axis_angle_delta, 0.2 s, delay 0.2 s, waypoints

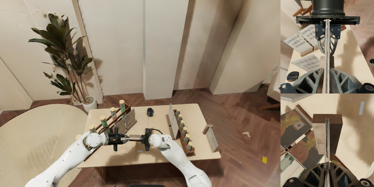R 471 39 241, 43 54 -73, -86 1 -50, 6. L 434 129 305, 31 -77 -55, -87 1 -50, 6. Camera -59 8 1243, 71 3 -71, 3 -100 -2

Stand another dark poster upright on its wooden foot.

right position: -2.4 5.0 -6.6; rotation: 0.45 0.89 -0.08 29.3; gripper: 0.0
left position: 1.3 3.1 -4.2; rotation: 0.43 0.90 -0.08 29.2; gripper: 0.0
